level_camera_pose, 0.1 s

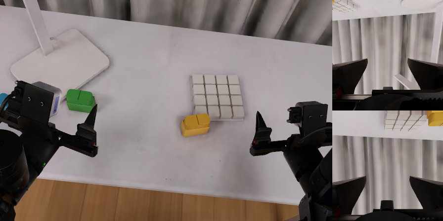R 274 561 297, -14 32 94, -99 -2 -14, 78. L -119 511 280, 35 26 90, -93 2 36, 79. Camera 739, 8 88 47, 100 -9 0
R569640324486532594401498486078 L470628320535526590407502536079

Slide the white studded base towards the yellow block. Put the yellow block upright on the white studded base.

R567645327479535591402499478072 L478631322543528586410501545077
